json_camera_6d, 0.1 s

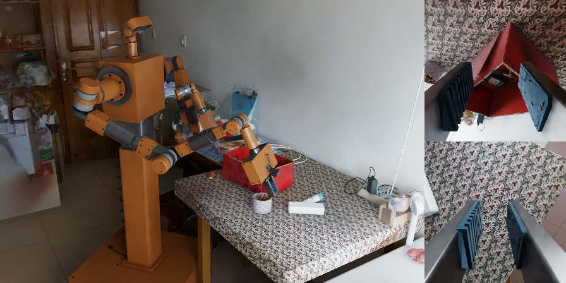R 219 180 1542, 41 89 20, -46 40 -79, 21. L 26 10 2002, 41 91 12, 13 -19 97, 39. Camera 873, 0 -94 -34
{"right": {"position": [0.219, 0.180, 1.542], "rotation": [0.783, -0.234, -0.577, -0.464, 0.397, -0.792], "gripper": 0.021}, "left": {"position": [0.026, 0.010, 2.002], "rotation": [-0.904, 0.381, 0.192, 0.128, -0.185, 0.974], "gripper": 0.039}}

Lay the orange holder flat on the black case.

{"right": {"position": [0.220, 0.177, 1.539], "rotation": [0.787, -0.224, -0.575, -0.465, 0.397, -0.791], "gripper": 0.021}, "left": {"position": [0.006, 0.113, 2.053], "rotation": [-0.946, 0.234, 0.223, 0.142, -0.316, 0.938], "gripper": 0.040}}
